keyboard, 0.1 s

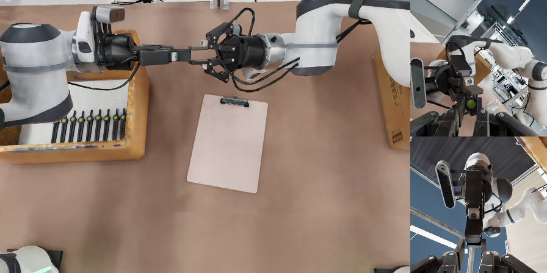R -50 500 362, -84 -43 -33, -8 70 -71, 26. L -72 501 364, 100 9 -2, 5 -71 -70, 20. Camera 853, -5 94 33, 100 6 0

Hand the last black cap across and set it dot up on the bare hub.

R> z11 L> a2 x20
